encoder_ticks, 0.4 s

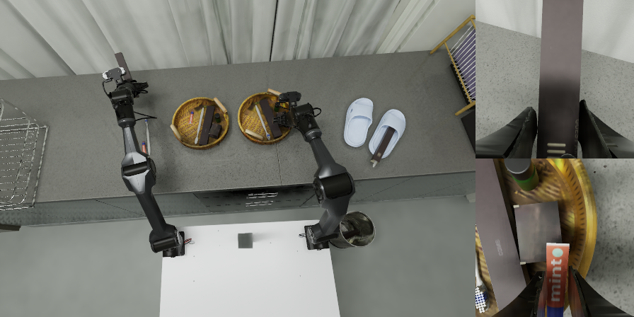R joints 10 104 -90 -3 58 14, 439 -208 76, 37 3 -93, 2 -100 -3, 14. L joints 11 135 -139 4 50 -11, 618 433 131, 73 22 -65, 29 -96 1, 27. Camera -43 -8 1017, 33 2 -94, -5 -100 -3
2167,3236,1021,2016,2711,2212,14,2174,3580,469,2093,2615,1920,27

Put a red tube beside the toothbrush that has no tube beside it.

2228,3282,929,1997,2718,2230,7,2174,3580,469,2093,2615,1920,25
